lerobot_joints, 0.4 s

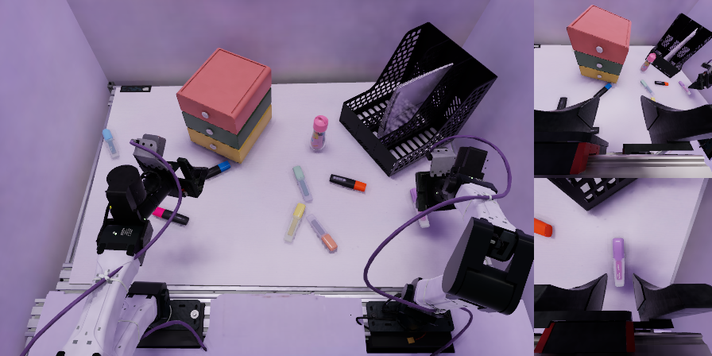R joints -22 82 45 -25 -13 -23, 288 -392 57, 51 3 -86, 8 -100 2, 50. L joints -3 42 32 -1 22 -12, 290 220 237, 89 -41 -19, -35 -89 28, 82. Camera -171 25 972, 50 2 -86, 1 -100 -1
{"right_j1.pos": -21.8, "right_j2.pos": 81.6, "right_j3.pos": 44.8, "right_j4.pos": -24.9, "right_j5.pos": -12.5, "right_j6.pos": -23.0, "right_grip.pos": 61, "left_j1.pos": -2.9, "left_j2.pos": 42.2, "left_j3.pos": 31.8, "left_j4.pos": -1.5, "left_j5.pos": 22.0, "left_j6.pos": -12.4, "left_grip.pos": 100}

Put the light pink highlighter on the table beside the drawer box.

{"right_j1.pos": -21.2, "right_j2.pos": 85.9, "right_j3.pos": 41.1, "right_j4.pos": -15.7, "right_j5.pos": -12.2, "right_j6.pos": -23.0, "right_grip.pos": 60, "left_j1.pos": -2.9, "left_j2.pos": 42.2, "left_j3.pos": 31.8, "left_j4.pos": -1.5, "left_j5.pos": 22.0, "left_j6.pos": -12.4, "left_grip.pos": 100}
